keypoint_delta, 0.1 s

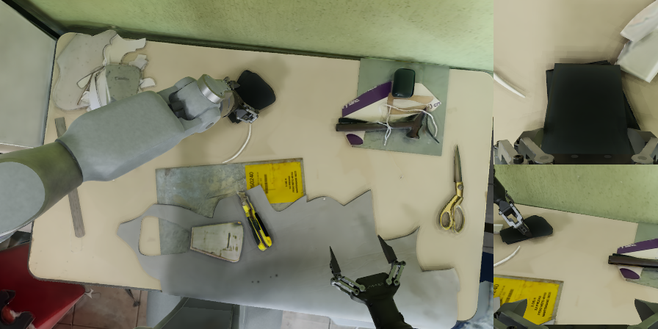R 223 717 -124, -19 57 80, 98 2 22, 102. L 1 901 220, 34 90 26, -61 0 80, 84. Camera 914, 0 100 5, 100 0 0

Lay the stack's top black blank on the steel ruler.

L500499499508500488492500510
